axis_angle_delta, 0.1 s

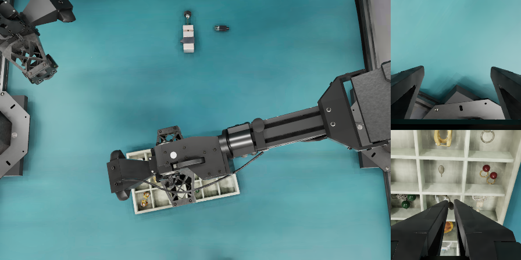R -87 23 48, 0 -5 -100, 98 19 -1, 4. L 139 314 109, -1 1 -100, -81 -59 0, 63. Camera -152 -8 794, 20 0 -98, -2 -100 0

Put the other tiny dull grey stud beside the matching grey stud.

right position: -1.6 1.9 0.9; rotation: 0.68 -0.02 -0.73 2.2; gripper: 0.0
left position: 0.0 0.0 0.0
